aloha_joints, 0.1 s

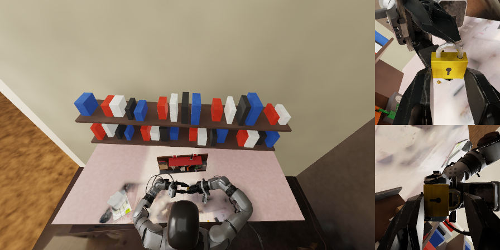R joints -81 -66 65 -3 -69 -50 -32, 242 -7 138, -10 88 -47, -68 28 67, 37. L joints -42 45 -34 13 -25 -44 -58, 254 1 127, -8 -99 -7, -68 11 -72, 30. Camera -69 12 1021, 70 1 -72, 4 -100 3
[-0.740, 0.790, -0.586, 0.219, -0.445, -0.772, -1.020, 0.37, -1.415, -1.149, 1.137, -0.058, -1.203, -0.872, -0.554, 0.47]

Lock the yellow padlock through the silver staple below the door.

[-0.738, 0.785, -0.583, 0.231, -0.448, -0.787, -1.023, 0.23, -1.415, -1.149, 1.137, -0.058, -1.203, -0.873, -0.554, 0.33]
